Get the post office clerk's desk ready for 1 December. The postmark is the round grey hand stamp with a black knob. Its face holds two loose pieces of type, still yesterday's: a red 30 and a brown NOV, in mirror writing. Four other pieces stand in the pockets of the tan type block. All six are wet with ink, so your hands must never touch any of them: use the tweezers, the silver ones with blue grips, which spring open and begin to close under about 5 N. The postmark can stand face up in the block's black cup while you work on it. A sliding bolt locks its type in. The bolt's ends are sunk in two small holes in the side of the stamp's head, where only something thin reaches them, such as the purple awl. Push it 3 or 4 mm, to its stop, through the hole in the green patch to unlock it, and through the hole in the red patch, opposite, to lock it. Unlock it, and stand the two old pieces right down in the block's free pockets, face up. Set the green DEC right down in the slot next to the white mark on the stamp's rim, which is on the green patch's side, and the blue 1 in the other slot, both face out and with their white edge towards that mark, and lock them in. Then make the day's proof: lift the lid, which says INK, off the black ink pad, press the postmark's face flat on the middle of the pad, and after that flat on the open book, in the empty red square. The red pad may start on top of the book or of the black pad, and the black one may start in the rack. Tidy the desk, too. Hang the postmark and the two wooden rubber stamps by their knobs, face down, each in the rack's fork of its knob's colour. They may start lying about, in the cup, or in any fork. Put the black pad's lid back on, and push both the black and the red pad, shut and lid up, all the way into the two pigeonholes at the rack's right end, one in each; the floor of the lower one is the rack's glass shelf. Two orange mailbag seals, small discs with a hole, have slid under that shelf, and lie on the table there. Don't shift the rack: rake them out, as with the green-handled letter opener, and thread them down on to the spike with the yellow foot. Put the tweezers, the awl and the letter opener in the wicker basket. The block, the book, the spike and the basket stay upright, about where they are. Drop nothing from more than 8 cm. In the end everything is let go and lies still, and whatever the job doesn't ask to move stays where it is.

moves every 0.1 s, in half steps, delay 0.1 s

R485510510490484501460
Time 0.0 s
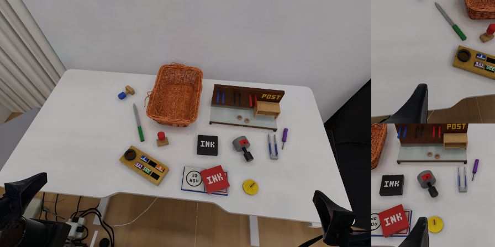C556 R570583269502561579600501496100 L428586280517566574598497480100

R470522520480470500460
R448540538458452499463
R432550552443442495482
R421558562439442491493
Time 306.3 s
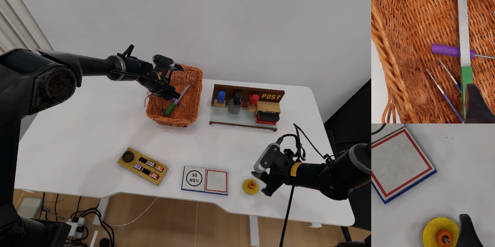C556 R558644307466583544560483578036 L488641376525586544587500451025

R511436541528500495500
R506468519514502498500
R503486508506502499500
R502496502
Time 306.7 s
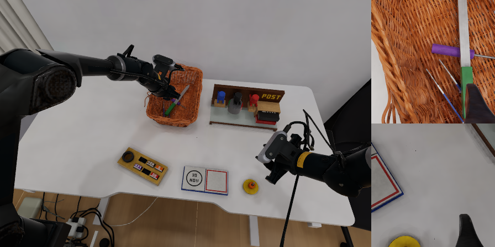C556 R559634313468577556558469575036 L488641376525586544587500451025

hold
hold
hold
hold
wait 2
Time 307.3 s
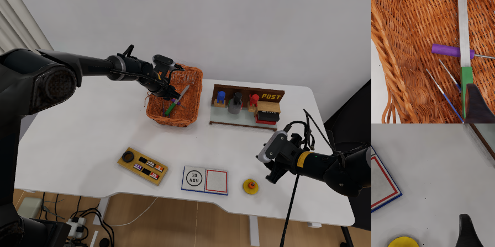C556 R559634313468577556558469575036 L488641376525586544587500451025

hold
hold
hold
hold
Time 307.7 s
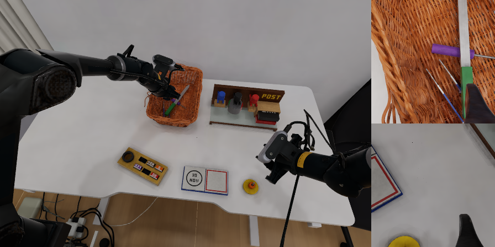C556 R559634313468577556558469575036 L488641376525586544587500451025

hold
hold
hold
hold
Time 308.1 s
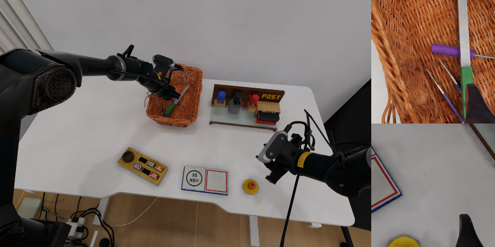C556 R559634313468576556559469575036 L488641376525586544587500451025

done
